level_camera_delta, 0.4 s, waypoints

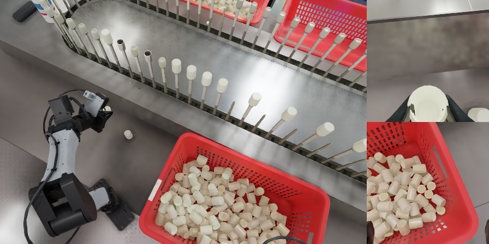R 287 629 -131, 35 87 35, 68 2 -73, 98. L -288 811 377, 40 67 63, 84 1 -54, 27. Camera 937, 0 92 38, 100 0 0

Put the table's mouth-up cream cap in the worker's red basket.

R500500500 L630433413492525513489
